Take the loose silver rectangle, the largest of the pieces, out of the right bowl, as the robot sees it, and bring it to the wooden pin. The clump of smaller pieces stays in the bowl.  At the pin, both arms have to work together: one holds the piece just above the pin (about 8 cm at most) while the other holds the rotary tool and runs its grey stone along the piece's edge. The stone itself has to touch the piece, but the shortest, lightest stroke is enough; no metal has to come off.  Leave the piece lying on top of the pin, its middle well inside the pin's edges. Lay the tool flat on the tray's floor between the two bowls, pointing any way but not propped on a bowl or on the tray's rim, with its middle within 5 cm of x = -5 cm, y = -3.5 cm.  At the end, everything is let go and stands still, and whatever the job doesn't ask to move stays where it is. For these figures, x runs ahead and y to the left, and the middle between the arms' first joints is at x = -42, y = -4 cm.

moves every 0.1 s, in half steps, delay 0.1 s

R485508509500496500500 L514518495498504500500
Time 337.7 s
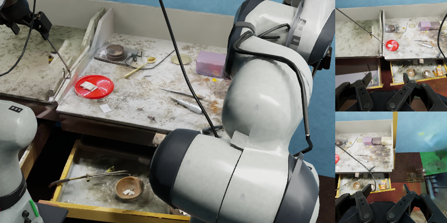C539 R581664494511588546597502474088e526616352 L406665536512589545596501472088e384617387

R472518518498492500500 L529534490496508502500
R453528530498486500494 L549554486494514502494
R440534541498480500494 L565566485492518501494
R430536548498478502495 L573572486492520501494
R445526540500482502500 L559554493496516500500
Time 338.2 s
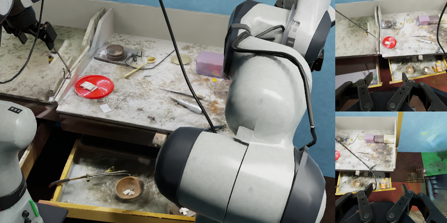C539 R576668496509589545598500480082e528614353 L411673534512591540594502467082e382617388

R445526540500482502500 L561554493494514500500
R445528540500482502500 L563556493494516500500
R436532543500480502500 L571564490492518501500
R447524534502484504500 L559552493494514500500
R445526536500482504492 L561554493494514500491
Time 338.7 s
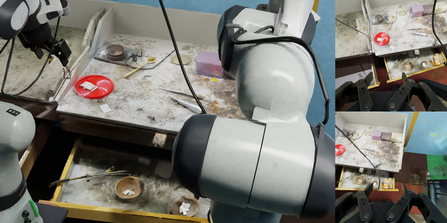C539 R567673503505590543599500490082e534610357 L421684531514593535591502458082e378614392

R443528537500482504492 L563558491494514500491
R434532543500480502493 L569566490492518501492
R447524536500484502500 L557554491494514502500
R445528538500482502500 L561556491494514502500
R443528539500482502500 L563560491492514501500
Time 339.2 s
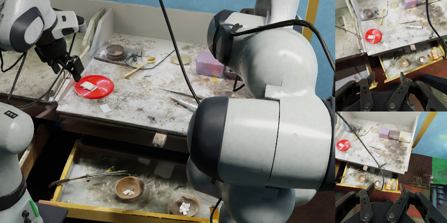C539 R558679508500591542600500499074e539605362 L429694528515594530587502450073e377608399

R434530543500480502500 L571568488492516501500
R447522536500484502500 L559554491492514499500
R445524538500482502492 L561558489492514501492
R443524539500482504492 L563562489492514501492
R436524545500480504493 L571568488492516501492
